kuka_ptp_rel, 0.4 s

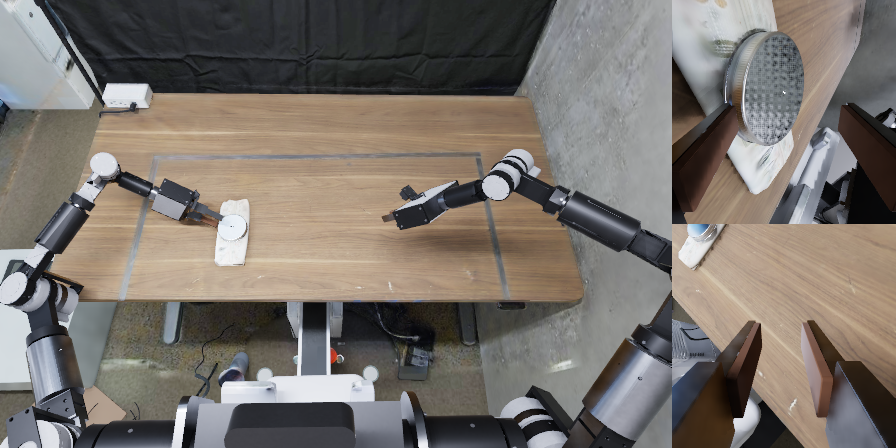R joints 40 65 -32 -88 143 48 7, 500 -198 213, 20 56 -81, 61 -71 -34, 22. L joints 8 60 -17 -60 -137 83 -14, 568 269 59, -23 -85 -48, -12 -47 88, 55. Camera 43 -45 1098, 44 -2 -90, -1 -100 2

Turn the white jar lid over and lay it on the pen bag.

R: GRIP(22.1)
L: PTP_REL {A1 -1.62, A2 -0.78, A3 -0.58, A4 3.64, A5 -0.70, A6 4.27, A7 1.18}
L: GRIP(55.5)
